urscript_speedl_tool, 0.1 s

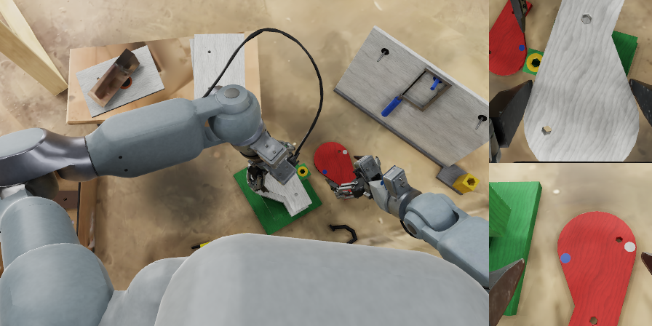R 251 1124 212, -45 75 49, 79 7 61, 101. L 82 999 167, 34 91 -22, -67 7 -74, 84. Camera 1190, 0 98 20, 100 0 0

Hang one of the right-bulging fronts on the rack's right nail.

speedl(in_tool([0.167, -0.095, -0.158, 1.08, 0.01, 0.13]), a=5) # right
rq_move(22) # right
speedl(in_tool([0.018, -0.050, -0.050, 0.59, 0.26, 0.87]), a=5) # left
rq_move(140) # left
